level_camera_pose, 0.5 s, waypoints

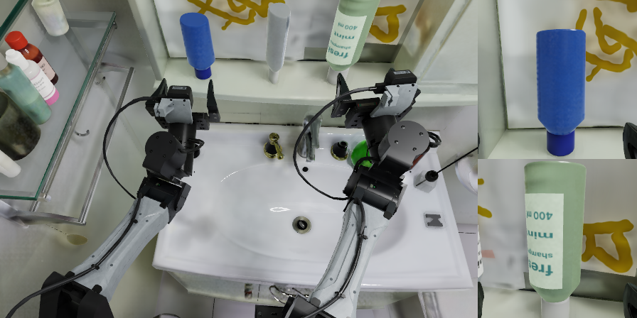R 228 465 449, -10 -18 98, 99 0 10, 98. L -129 510 483, 6 -25 97, 100 0 -6, 98. Camera 940, -3 86 51, 100 4 0
R557616362490482598599500510098 L468628371506475597600500494098

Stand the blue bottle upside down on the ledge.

R557616362490482598600500510098 L469625367507473596600500493098
